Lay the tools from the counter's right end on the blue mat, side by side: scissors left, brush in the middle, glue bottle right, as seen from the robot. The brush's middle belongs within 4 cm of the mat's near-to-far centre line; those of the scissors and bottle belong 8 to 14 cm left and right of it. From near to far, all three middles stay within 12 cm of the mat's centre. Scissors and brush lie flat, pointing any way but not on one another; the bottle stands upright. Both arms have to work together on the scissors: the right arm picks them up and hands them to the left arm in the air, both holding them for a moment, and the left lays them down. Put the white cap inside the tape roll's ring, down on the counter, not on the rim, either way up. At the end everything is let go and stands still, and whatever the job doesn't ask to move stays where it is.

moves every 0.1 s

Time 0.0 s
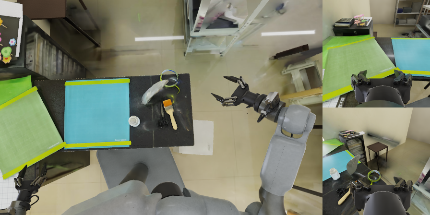C583 R558709300434557549560502580090e587686175 L355746215491559580599499512090e408701080

R490508495499504500493
R479516491498507499493
R472522485497508499484e489497466
R472523484497508499487e489492464
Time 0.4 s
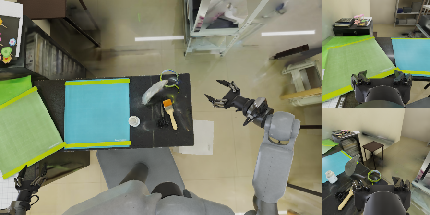C583 R550714298440558555568502573078e584687167 L355746215491559580599499512090e408701080

R476525482496507499491
R476525483497508500493
R476526483497509500495e487495471
R475525483497508500500e489488472
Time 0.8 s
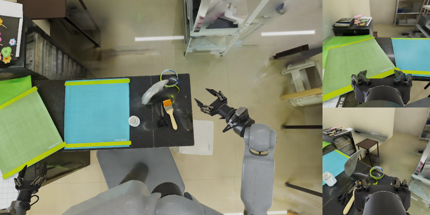C583 R542724292448561560577504564068e578687156 L355746215491559580599499512090e408701080

R476528480495507499500
R476528481495508499500
R476526482495508500500e490492480
R475525483496508500500e493487483
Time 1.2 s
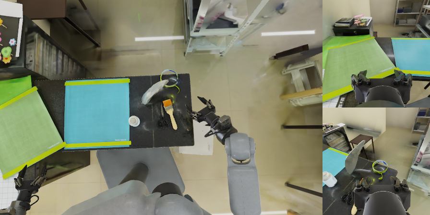C583 R534734287456565562584506553068e574685148 L355746215491559580599499512090e408701080

R475528480494508499500
R473526481494508500500
R470521484496508500500e496495492
R469519485496507500500e503487498
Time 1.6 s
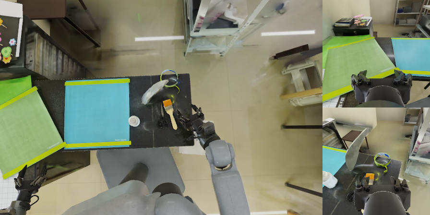C583 R525743281466570563591507541068e571683144 L355746215491559580599499512090e408701080

R470519482494505500500
R478513488496503501500
R483511495497503501500e510495510
R489512499497504500500e515493516
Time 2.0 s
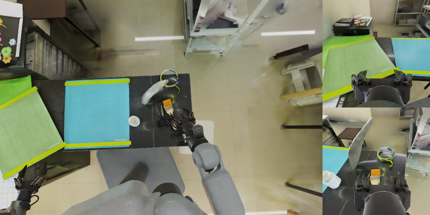C583 R519749277470573561594510534068e573682146 L355746215491559580599499512090e408701080

R488514498497502500500
R489511499498502500500
R491508500498502500500e514493517
R491505500e518485520
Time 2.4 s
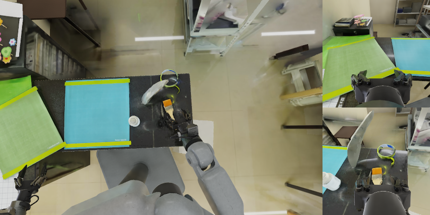C583 R516753278473575561595510530068e577681151 L355746215491559580599499512090e408701080

R493507498498500500500
R494507498
R495506500499501500500e514487519
R496506500498502500500e518481524
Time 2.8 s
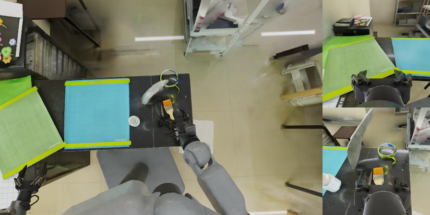C583 R514755278474575560596511527068e581678156 L355746215491559580599499512090e408701080

R496507496
R497503498
Re504493506
Re504493505
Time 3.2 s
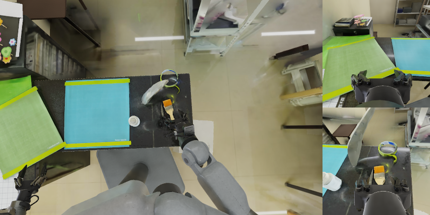C583 R513756277474576559596512527068e585674160 L355746215491559580599499512090e408701080

hold
hold
hold
R497512506
R494525512501499500500
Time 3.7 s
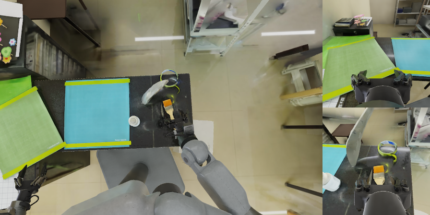C583 R513759279474576559596511527068e586674164 L355746215491559580599499512090e408701080

R492528511e515501540
R493524509e514497539
R494519504
R496514503
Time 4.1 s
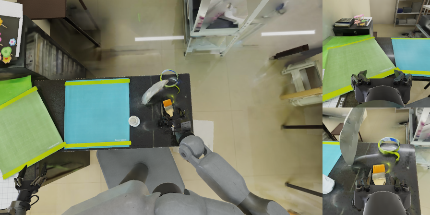C583 R511767282474576559595511528068e590675175 L355746215491559580599499512090e408701080

R497509503
R498506502
R498503501500500500460e503498509
R499502500500500500460e502497507
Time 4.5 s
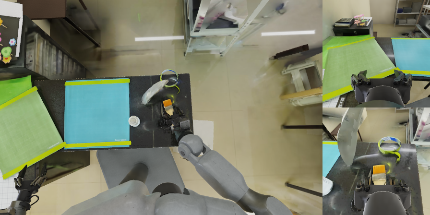C583 R510768284474576560595511528050e590676178 L355746215491559580599499512090e408701080

R499502498499500499468
R500502498499500500485
R499502498499500500484
R500502498499500500484
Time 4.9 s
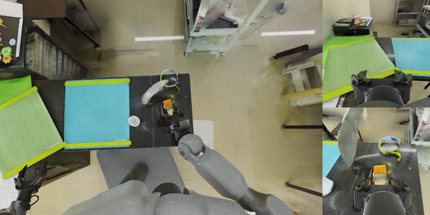C583 R510768284474576560595511528042e590676178 L355746215491559580599499512090e408701080

R501491498
R500479498
R500465501
R500458503e501482490
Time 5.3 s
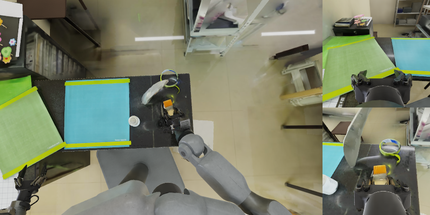C583 R510760282474577558595511528042e590674176 L355746215491559580599499512090e408701080

R500471503e502485496
R500488502
hold
R500498501
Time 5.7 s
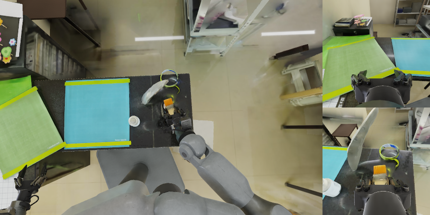C583 R511755283474577559595511528042e590670174 L355746215491559580599499512090e408701080

hold
R499498501
R499498501
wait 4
R492500488500492501490
R485500476499484502490
R486503468497482502490e501463494
R488503468497482502490e503461501
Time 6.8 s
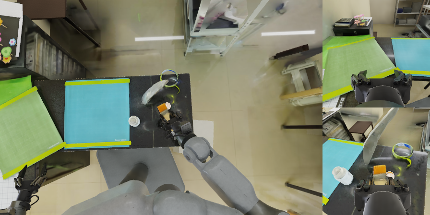C583 R503754274458575551586515548042e590662172 L355746215491559580599499512090e408701080

R487505467497481500490
R487505467497481500490
R484503468497481500490
R485502468497481500490
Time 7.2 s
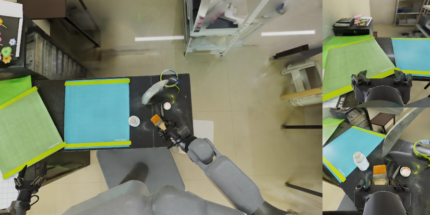C583 R496755261446576535570519569042e591652175 L355746215491559580599499512090e408701080

R482502469498481500490e503482520
R481502470498481500490e504484524
R478503469498480499490
R476502471498480499490
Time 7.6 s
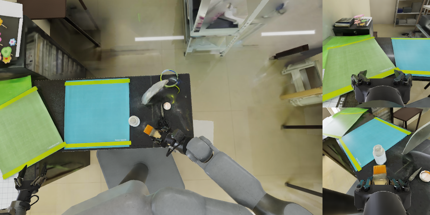C583 R488755249439577517549520585042e593648183 L355746215491559580599499512090e408701080

R484501482499488500490
R482501484499487500490
R476502479499483500490
R481500485499488500490
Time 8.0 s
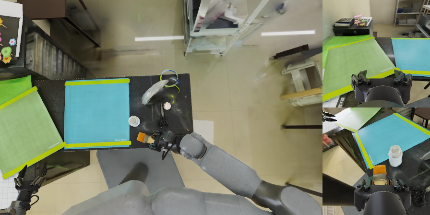C583 R480756242437578504532522592042e594650194 L355746215491559580599499512090e408701080

R479500486500487499490
R473501484500483499490e498509551
R477499488500487501490e498506542
R476501488499487500490
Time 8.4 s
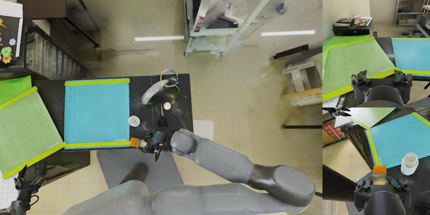C583 R472756236438578492516522596042e593653209 L355746215491559580599499512090e408701080

R472503487500484499490
R476500491501487500490
R475500493501486500490
R470501493501484499490
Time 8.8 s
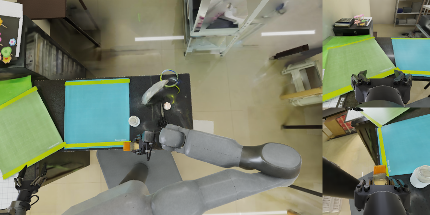C583 R463757232442579481498522598042e588657227 L355746215491559580599499512090e408701080

R474500495501487500490
R472500497501486500490
R468502499501484499490
R473500500502487500490
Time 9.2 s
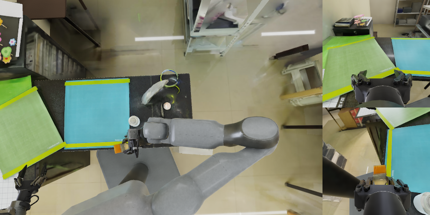C583 R452757231447580471479521596042e577662248 L355746215491559580599499512090e408701080

R473500502502486500490
R469501505502484500490
R473501508502487501490
R474500510502487500490e459491536
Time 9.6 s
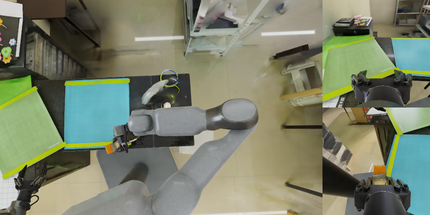C583 R442757232452580463462520590042e564663262 L355746215491559580599499512090e408701080

R471501515503484500490e450485540
R476501515504487500490
R478502517503487500490
R477502520503485500490
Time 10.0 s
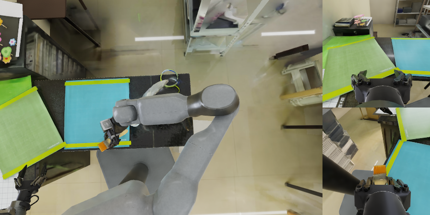C583 R433757237460580456445517582042e548659274 L355746215491559580599499512090e408701080

R480503521504489500490
R480501521503488501490e462485516
R478501524503484501490e456485517
R482503525504488500490
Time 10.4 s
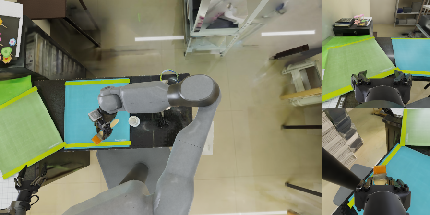C583 R425757246467582453430513571042e533655280 L355746215491559580599499512090e408701080

R481503522504489501490
R479503525503485502490
R481503523503489501490
R480509523504488502490
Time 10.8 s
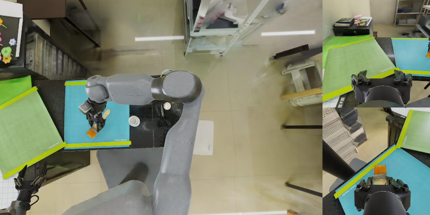C583 R418758254473583450419508557042e520655283 L355746215491559580599499512090e408701080

R481514522504484503490
R485512518503490501490
R494516506501495500490
R500523500501495501490
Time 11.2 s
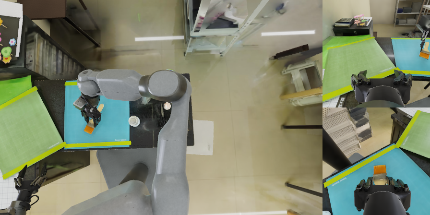C583 R413761259477583450412504547042e511657284 L355746215491559580599499512090e408701080

R502523500501497500490
R502518500
R501512501
R501510501
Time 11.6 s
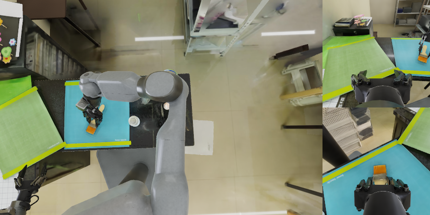C583 R413768259478584450411504545042e509660284 L355746215491559580599499512090e408701080

R502506501500500500522
R502503501500500500522
R502500503500500499519
R502499503500500499506
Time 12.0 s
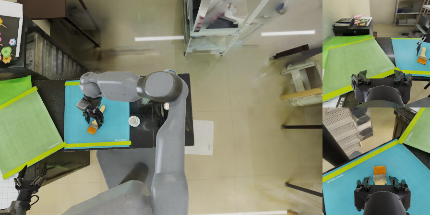C583 R413769259479583449410504544063e509660284 L355746215491559580599499512090e408701080

R503490506
R504481508
R505469514
R506461517
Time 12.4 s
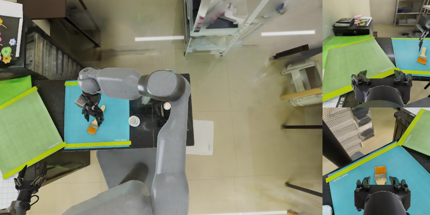C583 R415761261480583449410505544063e511657284 L355746215491559580599499512090e408701080

R503473513
R501490508
R502500501
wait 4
R515495501502502499506
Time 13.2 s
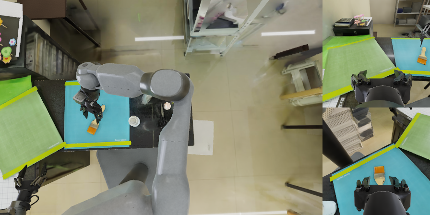C583 R416755264479584450411504545064e514653284 L355746215491559580599499512090e408701080

R528490501504504498506
R535486503505505498513
R536486504504505499510
R536486504504504499507
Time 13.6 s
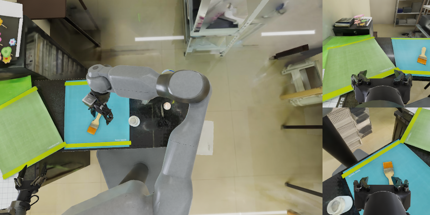C583 R429751264479587455414504550076e528648281 L355746215491559580599499512090e408701080

R536486505504504498500
R536486504504503499500
R536486505504503499500
R524491504503503499500
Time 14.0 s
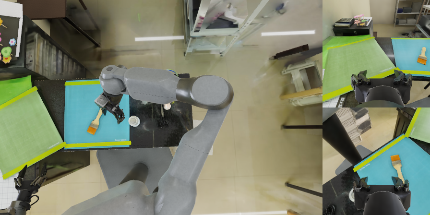C583 R442746265479589461416504554077e542644276 L355746215491559580599499512090e408701080

R523491504503503499500
R529489503503502499500
R535487505504503499500
R523491505503503500500
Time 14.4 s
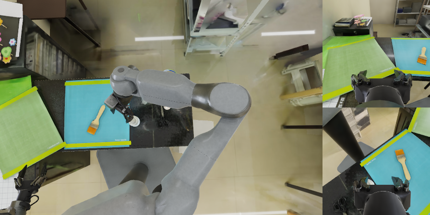C583 R453742267479591465418503557077e552642270 L355746215491559580599499512090e408701080

R523491504503503500500
R527490505503503499500
R527489505503503499500
R521491505503503499500
